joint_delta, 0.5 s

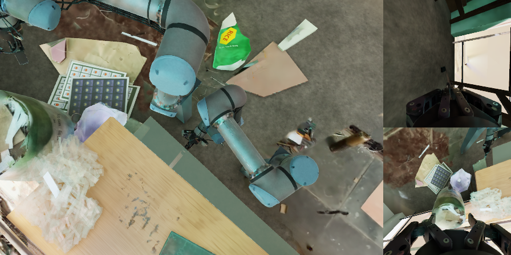R joints 22 -100 95 -102 -75 -45, 370 -709 1185, 35 -17 -92, 35 94 -4, 88. L joints -17 9 94 -166 -33 -30, 238 -121 328, 87 -2 -48, 48 0 88, 4. Camera 285 -5 1968, -13 -11 -99, -65 76 0

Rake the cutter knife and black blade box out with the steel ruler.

R500500500500500500499 L450478529538475448496
